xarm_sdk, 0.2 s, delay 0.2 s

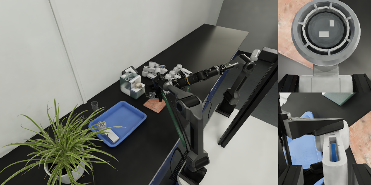R 348 -21 202, 74 33 -58, -20 -72 -66, 34. L 408 8 141, 23 -44 -87, 65 -60 47, 44. Camera 0 741 842, 48 -60 -64, -78 -62 0
right.set_servo_cartesian([347.6, -21.3, 201.7, -131.3, -28.0, -43.7])
right.set_gripper_position(300)
left.set_servo_cartesian([407.7, 8.3, 140.7, 151.5, 8.6, 42.6])
left.set_gripper_position(386)

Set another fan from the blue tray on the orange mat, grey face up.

right.set_servo_cartesian([314.0, -52.2, 245.2, -126.5, -27.8, -46.5])
right.set_gripper_position(309)
left.set_servo_cartesian([416.5, 11.3, 113.8, 156.2, -1.3, 39.1])
left.set_gripper_position(0)
